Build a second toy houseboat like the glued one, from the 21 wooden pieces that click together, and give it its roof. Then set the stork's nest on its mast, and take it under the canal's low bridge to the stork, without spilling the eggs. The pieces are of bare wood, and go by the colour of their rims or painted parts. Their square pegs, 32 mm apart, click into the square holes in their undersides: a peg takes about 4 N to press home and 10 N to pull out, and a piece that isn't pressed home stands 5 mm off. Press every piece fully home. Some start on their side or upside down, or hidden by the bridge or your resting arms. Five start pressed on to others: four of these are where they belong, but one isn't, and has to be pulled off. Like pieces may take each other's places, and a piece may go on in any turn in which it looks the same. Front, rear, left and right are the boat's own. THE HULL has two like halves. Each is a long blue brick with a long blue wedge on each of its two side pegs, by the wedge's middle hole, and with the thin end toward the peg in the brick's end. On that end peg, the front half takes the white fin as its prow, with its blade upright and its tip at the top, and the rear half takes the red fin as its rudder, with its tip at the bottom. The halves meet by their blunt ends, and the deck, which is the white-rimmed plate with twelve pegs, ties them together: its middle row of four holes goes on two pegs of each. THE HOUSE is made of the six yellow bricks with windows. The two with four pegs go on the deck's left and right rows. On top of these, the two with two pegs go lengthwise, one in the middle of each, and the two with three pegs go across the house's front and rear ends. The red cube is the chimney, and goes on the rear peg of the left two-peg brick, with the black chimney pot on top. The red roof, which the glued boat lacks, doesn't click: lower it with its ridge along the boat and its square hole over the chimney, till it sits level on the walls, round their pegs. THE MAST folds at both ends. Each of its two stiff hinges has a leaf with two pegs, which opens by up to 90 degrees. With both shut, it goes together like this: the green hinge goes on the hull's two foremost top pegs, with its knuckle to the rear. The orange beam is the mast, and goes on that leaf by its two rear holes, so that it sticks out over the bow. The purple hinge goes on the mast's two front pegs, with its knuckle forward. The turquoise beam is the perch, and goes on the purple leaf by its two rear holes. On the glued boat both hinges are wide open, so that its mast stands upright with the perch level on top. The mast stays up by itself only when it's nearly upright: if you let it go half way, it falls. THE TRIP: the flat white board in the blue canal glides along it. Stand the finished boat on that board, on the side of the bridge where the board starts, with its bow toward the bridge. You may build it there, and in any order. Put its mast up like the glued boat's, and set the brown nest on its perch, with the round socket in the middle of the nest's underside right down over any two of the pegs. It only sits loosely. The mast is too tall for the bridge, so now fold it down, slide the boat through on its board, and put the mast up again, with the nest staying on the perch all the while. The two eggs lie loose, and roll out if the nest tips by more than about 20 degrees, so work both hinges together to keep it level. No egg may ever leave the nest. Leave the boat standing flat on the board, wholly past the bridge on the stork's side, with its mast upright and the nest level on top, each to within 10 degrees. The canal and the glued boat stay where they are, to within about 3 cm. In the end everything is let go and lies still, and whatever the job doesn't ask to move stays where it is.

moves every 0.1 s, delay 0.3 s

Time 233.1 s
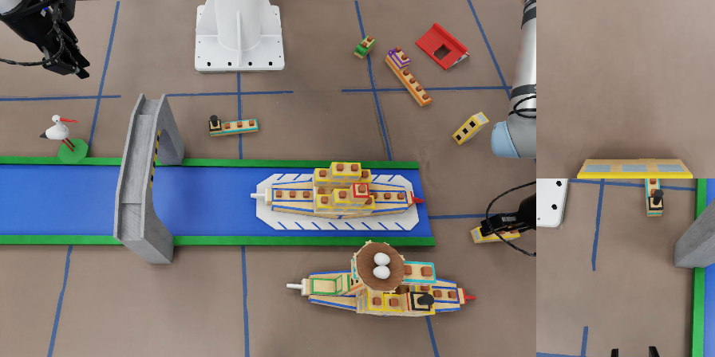C564 R409651383526596504517499401029 L647692309500600500401500489087

L501500500500500500460
L501500500500500500460
L501500500500500500460
hold
L501501500500500499460
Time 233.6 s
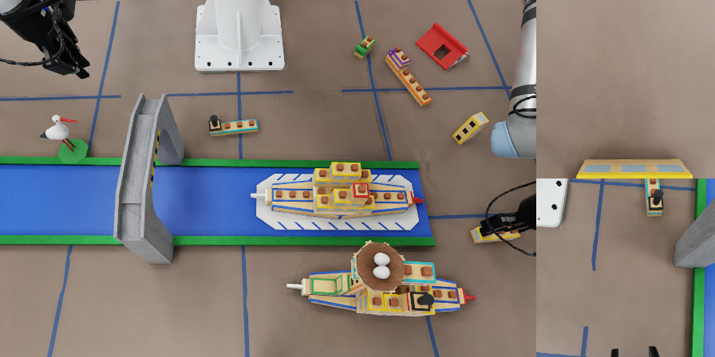C564 R409651383526596504517499401029 L647692309500600500401500489087

L501498501500500499460
L501493501500500499460
L501489502
L500479501
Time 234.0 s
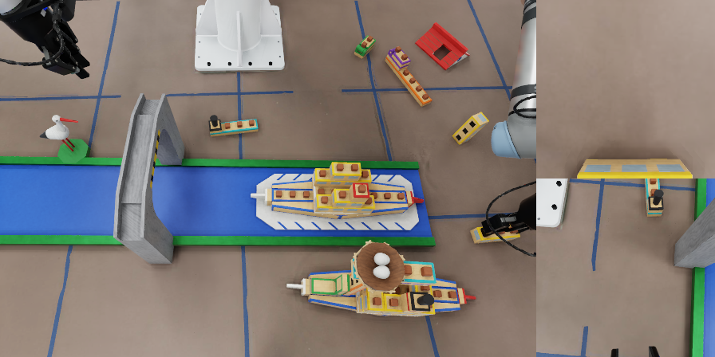C564 R409651383526596504517499401029 L647692309500600500401500489078

L501469501
L501468500
L500470500
L501478500
